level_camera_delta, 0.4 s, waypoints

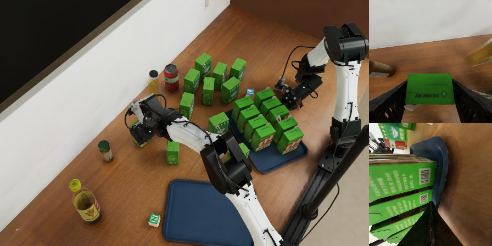R 371 1080 821, -74 48 -47, 40 88 26, 0. L -155 1017 699, -49 75 45, 68 0 74, 77. Camera 1101, 0 82 58, 100 0 0

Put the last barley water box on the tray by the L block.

R510510496502495493500 L502508496498500499499
